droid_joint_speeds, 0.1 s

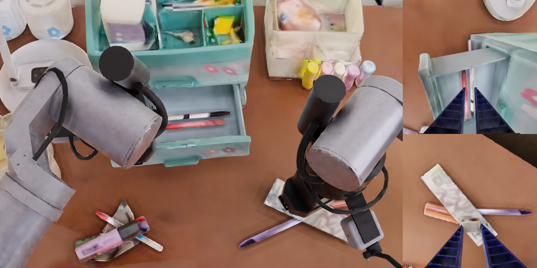R joints -49 -35 41 -87 -49 90 113, 400 -155 42, -1 0 -100, -38 92 1, 30. L joints -55 24 -32 -76 34 78 -39, 537 78 108, 42 -9 -91, 91 -1 42, 17. Camera 143 38 859, 43 -5 -90, -11 -99 0

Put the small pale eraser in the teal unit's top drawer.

[-0.14, -0.31, -0.03, -0.56, -0.25, 0.16, -0.65, 1.00, 0.06, 0.22, -0.04, -0.84, 0.05, 0.54, 0.01, 0.85]
